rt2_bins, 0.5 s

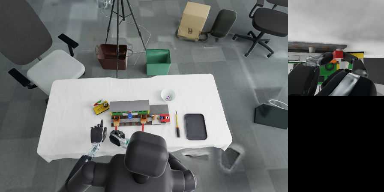R 281 191 38, 79 25 -56, -31 95 -1, 14, tips 17 22 127, 21 68 146, 6 39 86, -11 34 83, -29 33 81. L 296 264 161, 83 13 -55, 52 20 83, 52, tips -36 -2 127, -36 79 145, -11 34 85, 6 36 82, 22 39 80. Camera -10 -12 1197, 46 2 -89, 7 -100 2

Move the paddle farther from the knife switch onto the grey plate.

0 106 125 142 128 128 128 255 128 128 128 128 128 128 128 128 128 128 128 128 128 128 128 128 128 128 128 128 128 98 128 128 128 128 128 128 128 128 128 128 128 128 128 128 128
